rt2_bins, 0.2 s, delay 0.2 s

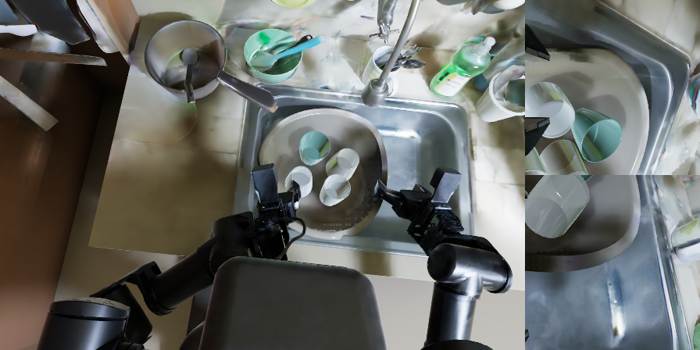R 400 -303 111, 70 24 -67, 8 -96 -26, 107. L 339 -6 155, 67 -6 -74, 19 -95 26, 56. Camera 138 31 985, 27 2 -96, 12 -99 2

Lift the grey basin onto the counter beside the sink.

0 128 128 128 128 128 128 0 128 128 128 128 128 128 122
